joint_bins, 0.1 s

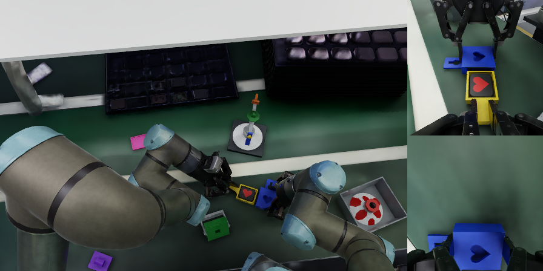R joints 56 -100 155 -143 -76 -98, 313 -228 19, 10 22 -97, -91 42 0, 63. L joints 50 -57 125 -174 -136 -110, 362 -118 22, -32 -67 -67, -90 43 0, 18. Camera 72 2 1024, 43 -5 -90, -11 -99 0

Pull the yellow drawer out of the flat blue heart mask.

128 128 128 128 128 128 153 128 128 128 129 128 129 30
